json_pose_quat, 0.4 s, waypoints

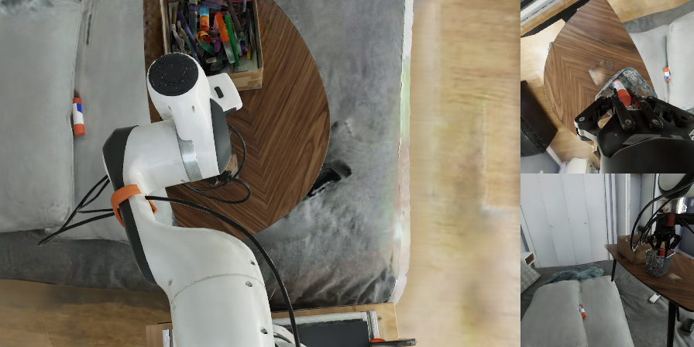R 454 107 96, -2 0 -100, 39 92 -1, 27. Camera 186 17 1131, 18 -2 -98, -9 -100 1
{"arm": {"position": [0.454, 0.107, 0.096], "rotation": [0.010, -0.199, -0.980, 0.002], "gripper": 0.027}}

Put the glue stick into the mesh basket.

{"arm": {"position": [0.458, 0.110, 0.085], "rotation": [0.003, -0.199, -0.980, -0.001], "gripper": 0.002}}
